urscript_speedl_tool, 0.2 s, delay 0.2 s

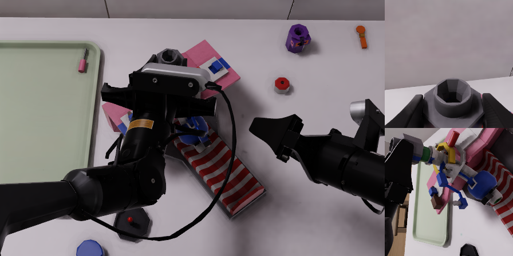R 112 649 288, -67 49 55, 60 80 2, 98. L -45 646 414, 17 24 96, 99 -1 -17, 42. Camera 864, -1 90 43, 100 1 0

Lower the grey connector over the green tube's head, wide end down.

speedl(in_tool([0.000, 0.000, 0.000, 0.00, 0.00, 0.00]), a=5) # right
rq_move(3) # right
speedl(in_tool([-0.015, 0.000, 0.006, 0.00, 0.00, 0.00]), a=5) # left
rq_move(175) # left
